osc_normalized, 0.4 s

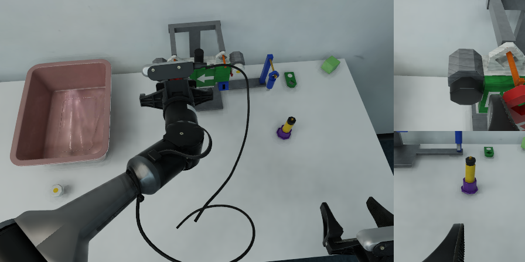R 169 -305 153, 94 -2 -35, -1 -100 4, 85. L 476 2 203, 91 -1 -42, -2 -100 -1, 27. Camera 95 1 703, 45 -5 -89, -12 -99 0

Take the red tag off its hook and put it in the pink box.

[0.115, 0.119, 0.257, 0.063, -0.074, 0.126, 0.11, -0.155, 0.072, -0.012, 0.031, 0.054, 0.012, 0.67]
